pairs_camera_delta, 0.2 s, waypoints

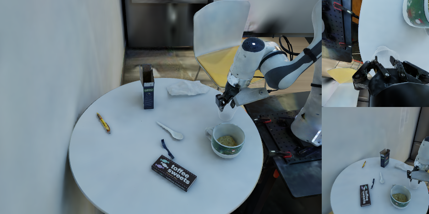R 276 1 1253, -7 60 79, -92 26 -28, 51. Camera 922, 1 -72 -69

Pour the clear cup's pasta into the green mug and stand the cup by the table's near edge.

position x=+3 y=-6 z=+5 rotation rx=+2.1 ry=-2.9 rz=-1.3 grip=+1
